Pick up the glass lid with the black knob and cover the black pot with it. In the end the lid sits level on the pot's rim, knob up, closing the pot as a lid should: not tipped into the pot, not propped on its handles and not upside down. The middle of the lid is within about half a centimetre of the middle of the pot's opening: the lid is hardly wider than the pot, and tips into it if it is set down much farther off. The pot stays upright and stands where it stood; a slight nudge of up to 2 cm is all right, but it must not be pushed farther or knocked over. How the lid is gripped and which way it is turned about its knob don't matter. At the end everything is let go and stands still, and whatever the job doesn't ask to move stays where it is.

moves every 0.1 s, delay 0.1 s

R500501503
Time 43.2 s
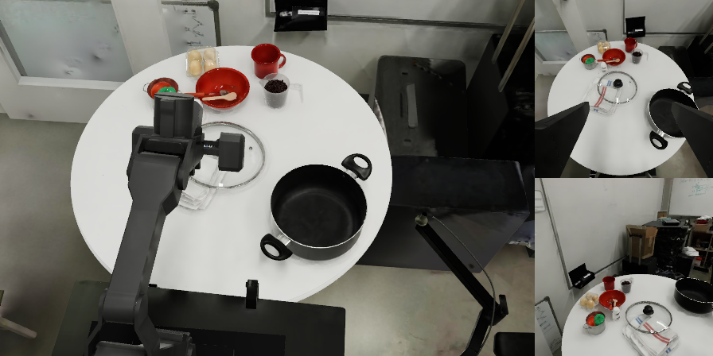C557 R468701399511567573599497488087

R501503509
R502506520
R502509530500500501500
R503514539
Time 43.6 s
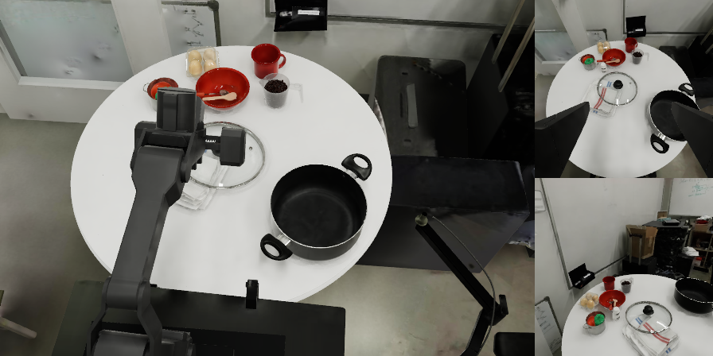C557 R468703406510568573599497488086

R503520546499499502500
R504525552
R504533556499499502500
R503541558
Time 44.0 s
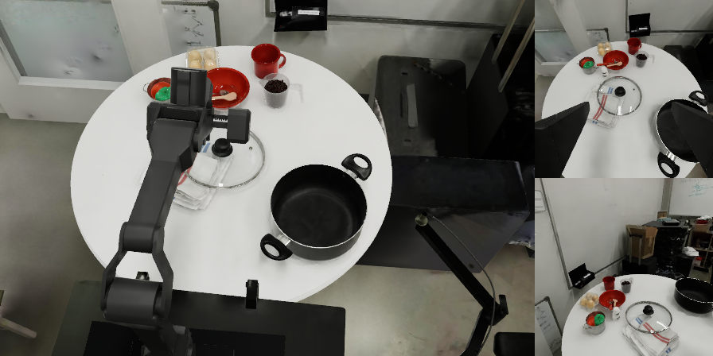C557 R470714426508569572599500489086

R502549558499499502500
R502555557500499503500
R502562553500499503500
R501567548
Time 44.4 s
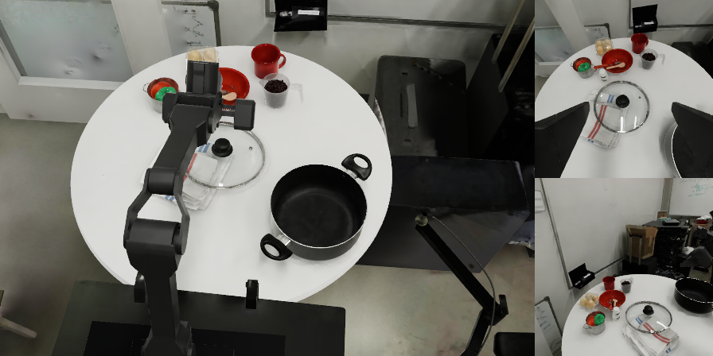C557 R470737448505570571599503490086

R501570542499499502500
R499570535
R499570528499499502500
R498567521
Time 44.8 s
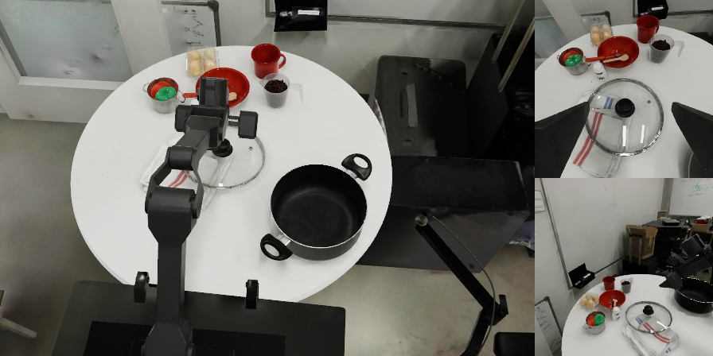C557 R470767461502572570600505492086

R499561516500500501500
R498554510
R498543507500500501500
R499531504
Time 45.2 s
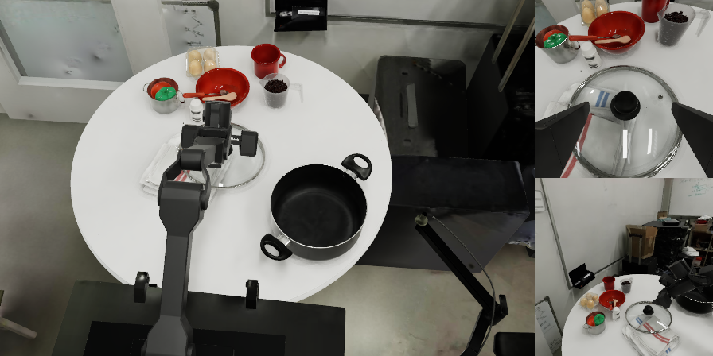C557 R469790465501572569599506492086

R499518502
R500506502
hold
hold
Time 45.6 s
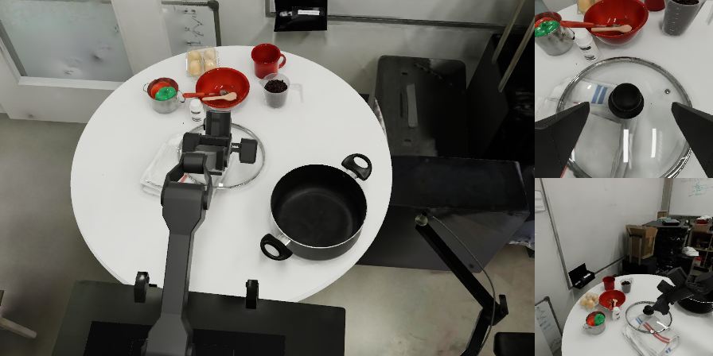C557 R469794466500572569599507492086

hold
hold
R499505503
R498510506500500501500
R498508504
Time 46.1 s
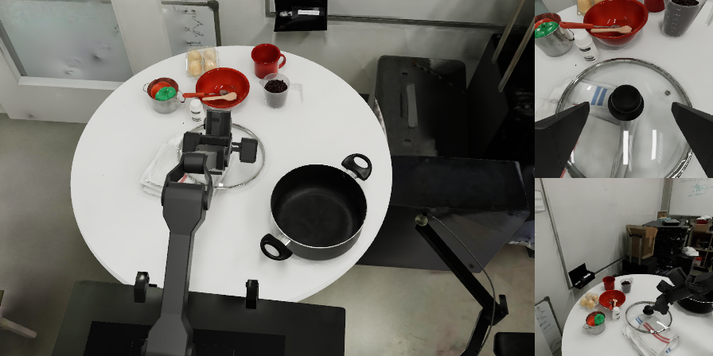C557 R469796467500572569599507492086

R498507505
R498510507
R499509507501499501500
R498510507500499501490
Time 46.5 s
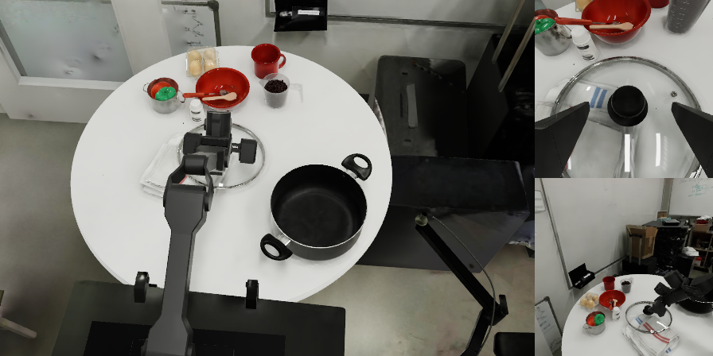C557 R468800469499572569599508492086

R499511509500500501490
R499508509
R499508507500500500496
R500508506500500499493
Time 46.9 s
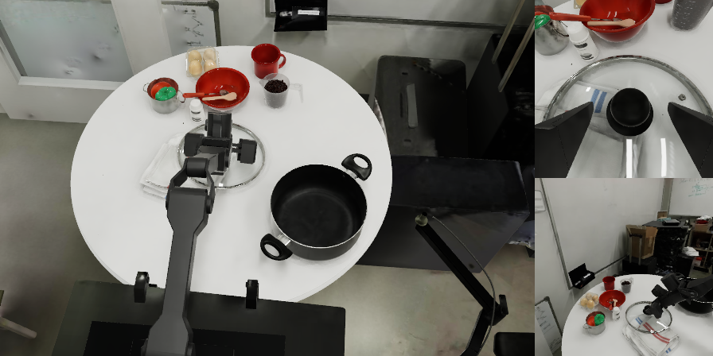C557 R467803472498572569599509493068

R500507506
R499505505
R499504502500500500495
R500502501
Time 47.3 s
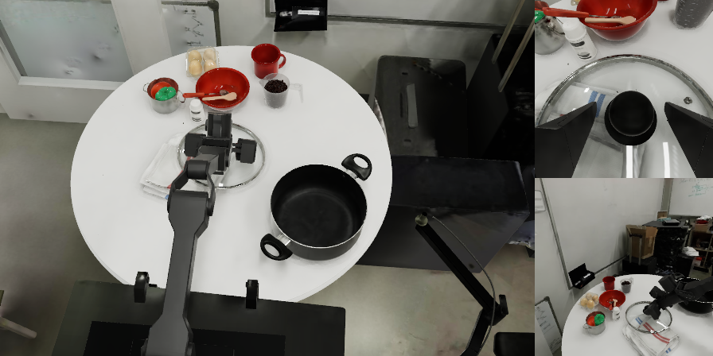C557 R467806474499572569599509493069

R500500501500500500460
R500500501500500500460
R500501500500500500460
R500500500500500500460
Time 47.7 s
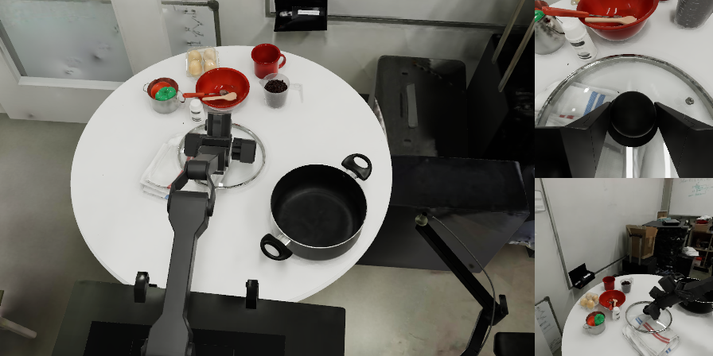C557 R467806474499572569599509493041

R500501500500500500460
R500499501500500500460
R500497500
R500494500
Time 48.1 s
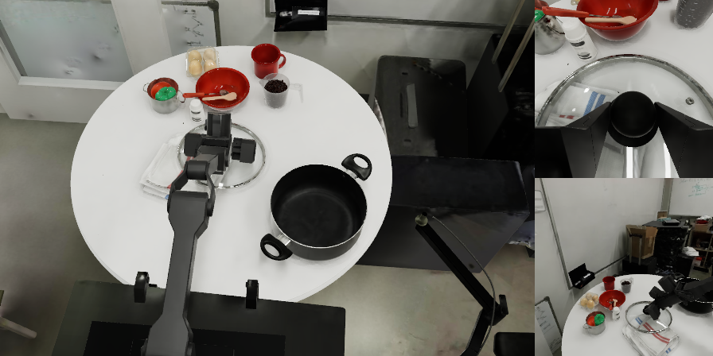C557 R467806474499572569599509493041

R500490500
R500485501501500499490
R499483502
R501481502503500498490
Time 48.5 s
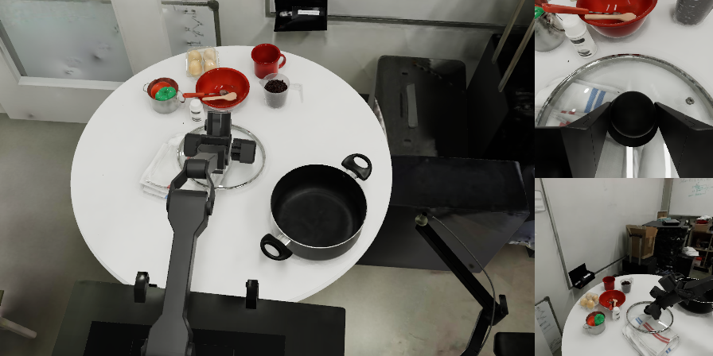C557 R467804472499573568599508492041

R500478504504500498490
R501479503503500498490
R500479503503500498490
R500480502503500498490
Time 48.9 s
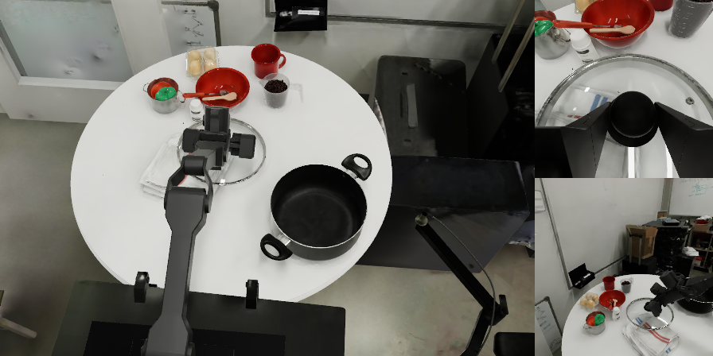C557 R467798473501572570600506493041

R501480502503500498490
R500479503503500498490
R499478503504500498490
R501479503503500498490
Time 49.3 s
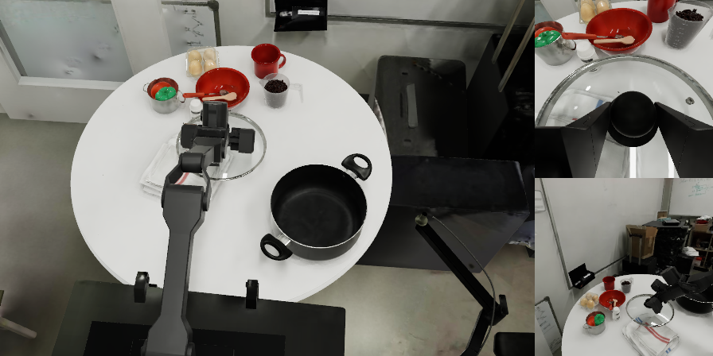C557 R467792473502570572600504493041

R501479503503500498490
R500478503503500498490
R500478502503500498490
R500479502503500498490
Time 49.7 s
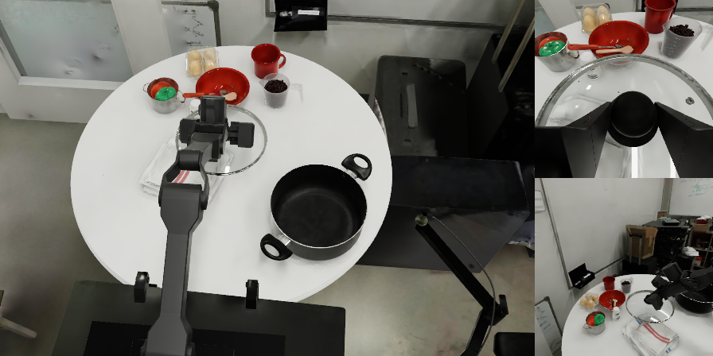C557 R468786474504568573600501493041

R499478503503500498490
R501480502503500498490
R500479502
R500478503
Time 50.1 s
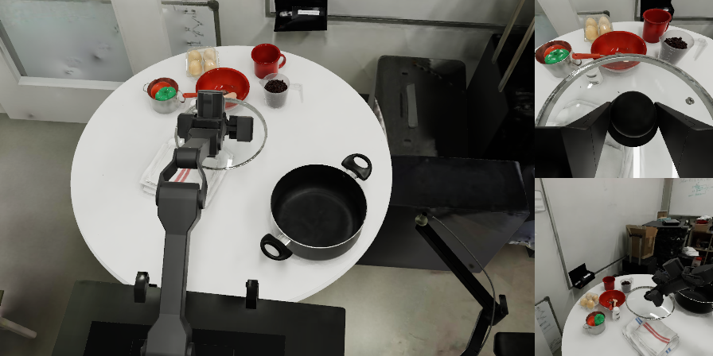C557 R467780474505566575600499494041

R500481503
R501487502
R499491502
R499495502
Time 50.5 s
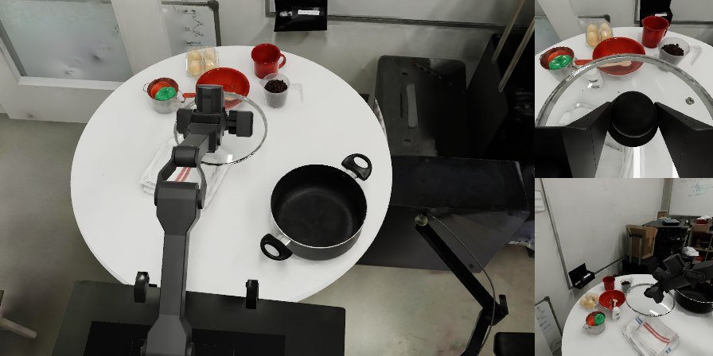C557 R467777474505566575600499494041

R500493503
R500493503
R500494502
R499495501
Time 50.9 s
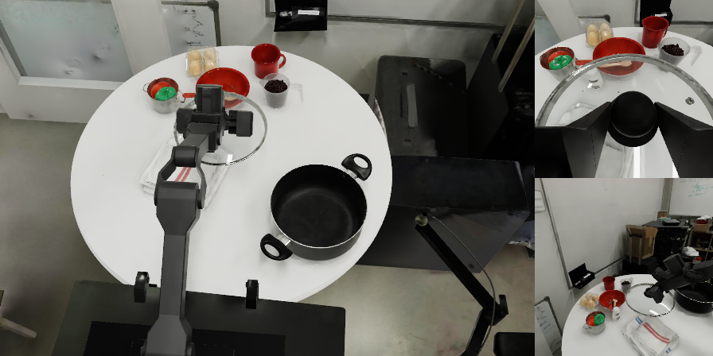C557 R467777474505566575600499494041

R500497501
R500498501
hold
hold
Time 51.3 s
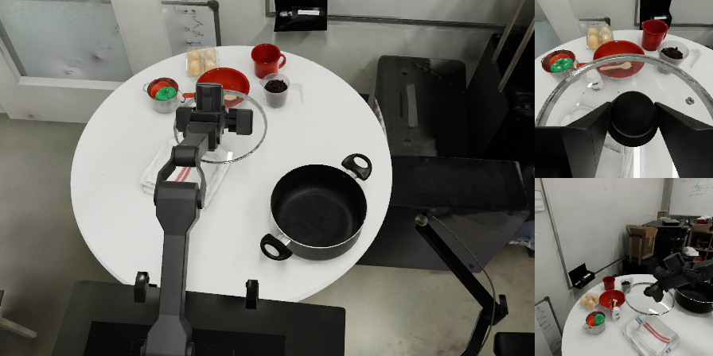C557 R467775475505565576600499494041

R507500497500501500490
R525501490500504500490
R548501479500509500490
R568501467500513500490
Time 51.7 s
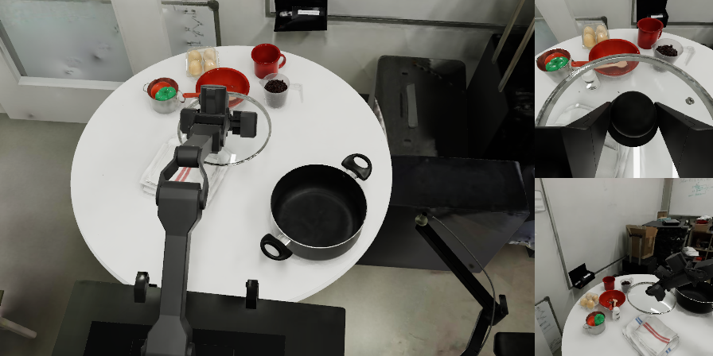C557 R476776471509565575599499488041

R581501454500516500490
R584501442499517500490
R579502433499518500490
R571502428500518500490
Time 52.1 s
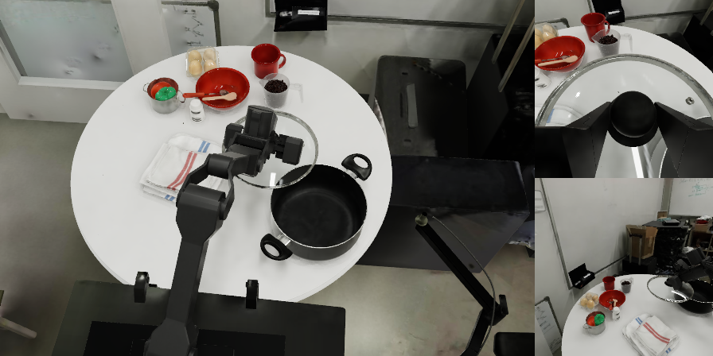C557 R509775449527566570594499465041

R559501429500516500490
R546501436500514500490
R532501449500511500490
R517501468500506500490
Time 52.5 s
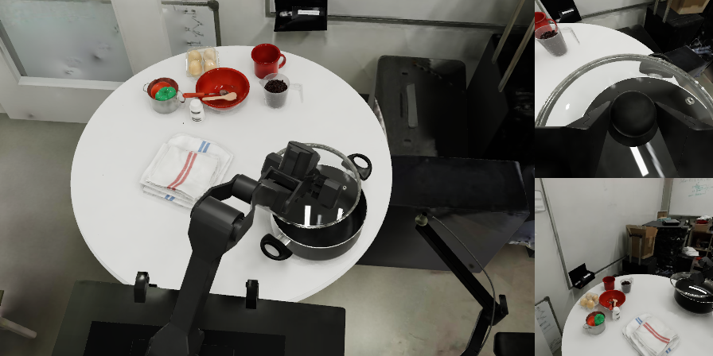C557 R528775424541565563585498447041

R506500487
hold
hold
hold
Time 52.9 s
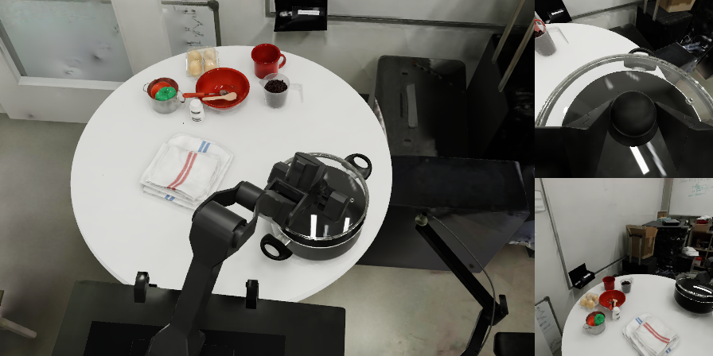C557 R530775421542565563584498445041

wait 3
R501505499498500501490
R503508499497500502490
R504507499
R502507499498500501490
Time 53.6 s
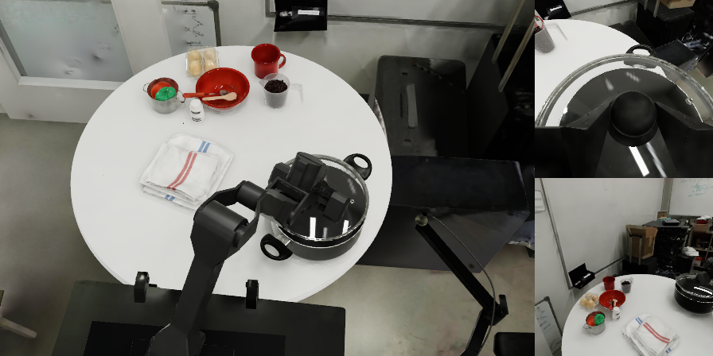C557 R530777420541568561584498445041

R501507501
R501507501499500501490
R501506500
R501504500
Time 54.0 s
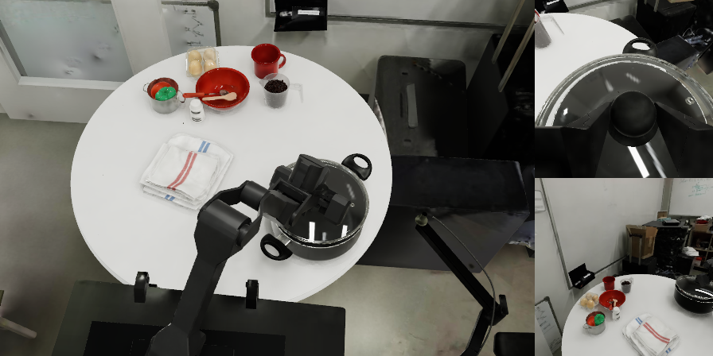C557 R531780420540569560584498446041

R500505500
R501505500
R500504501
R500504501
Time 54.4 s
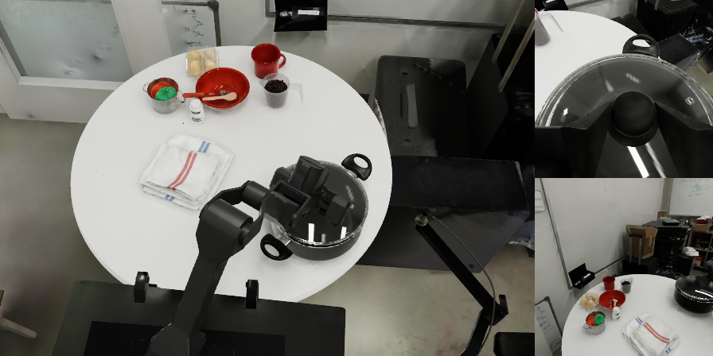C557 R531781420540569560584498446041

R500504501
R501504501
R501503501
R501502502
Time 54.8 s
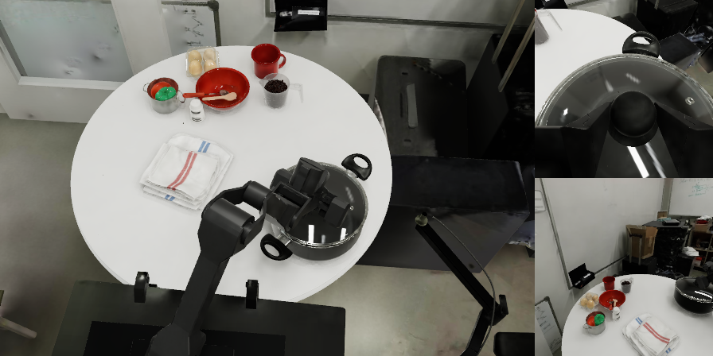C557 R531783420540569560584498446041

R502500504
R502501503
R502502502502500499490
R501503501503500498490
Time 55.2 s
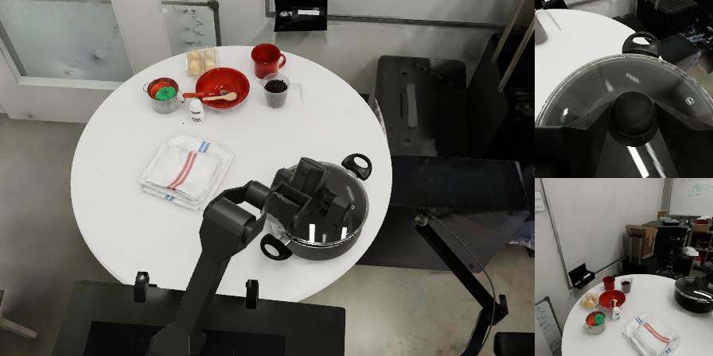C557 R531784421541569560584498445041

R500503500503500498490
R499503500502500498490
R500502500
hold
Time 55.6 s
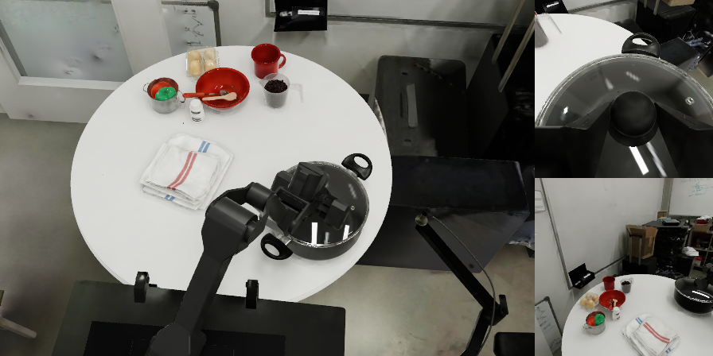C557 R531785421542566562584498445041

hold
hold
R500500500501500500540
R500500500501500500540
R499500500500500500537
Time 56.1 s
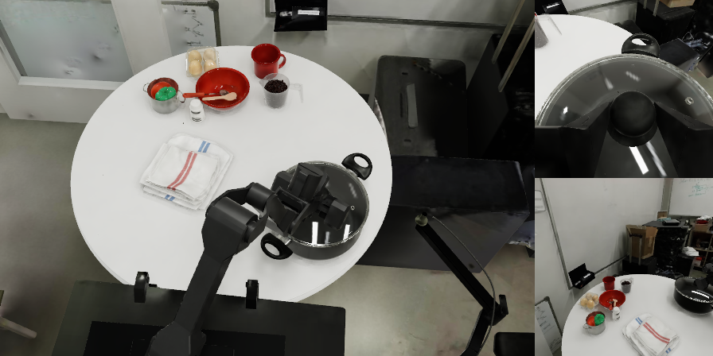C557 R532783422543564564584498445063

R499501498499500501516
R497499496
R497495495
R496490494
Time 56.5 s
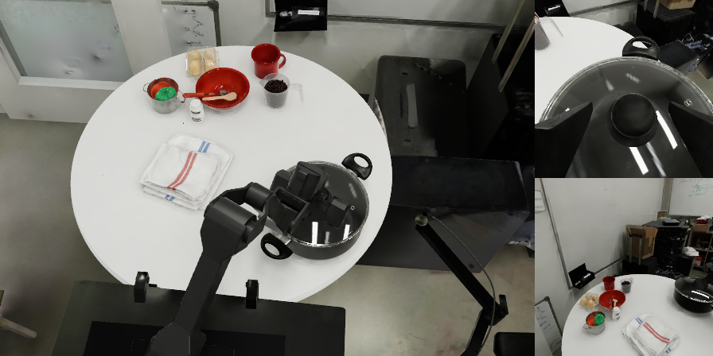C557 R531782421543565563584498445080

R496488493
R495489492
R496492494
R496491494
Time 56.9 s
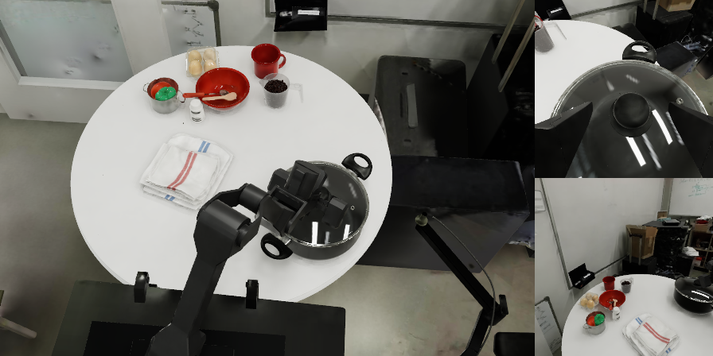C557 R530778419543565563584498445080

R495489494
R495488492
R496489492
R495489492
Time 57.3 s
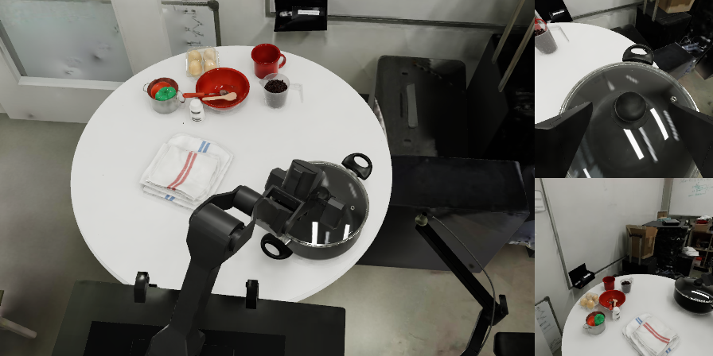C557 R528773416543565563584498445080

R495488492
R494488493
R496492495
R497492495
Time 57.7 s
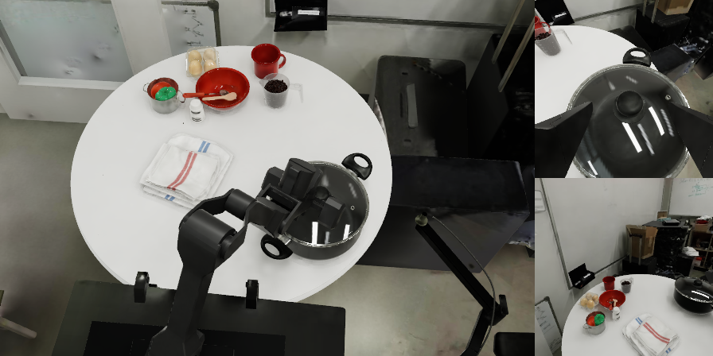C557 R526769414543565563584498445080

R496490493
R495489493
R496494495
R498499498
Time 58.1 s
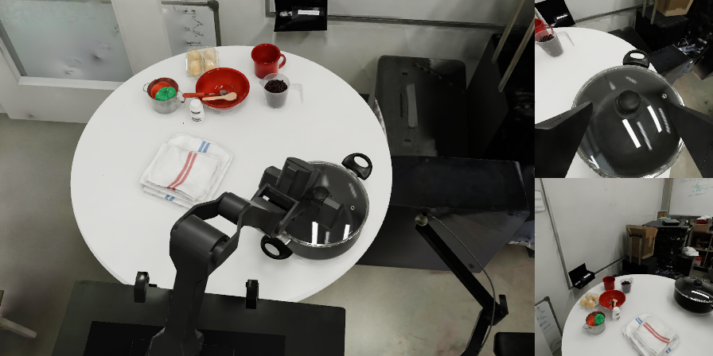C557 R525765412543565563584498445080

hold
hold
hold
hold
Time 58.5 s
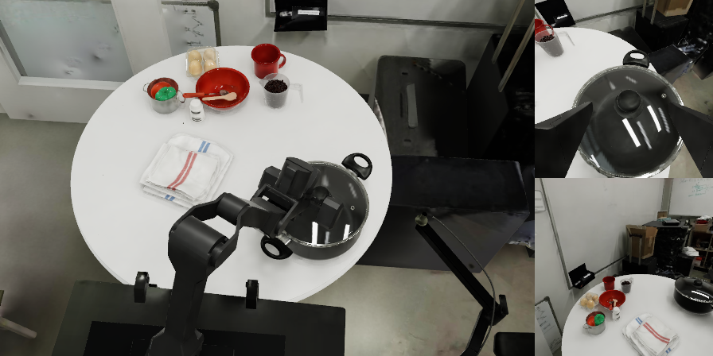C557 R525765412543565563584498445080

hold
hold
hold
hold
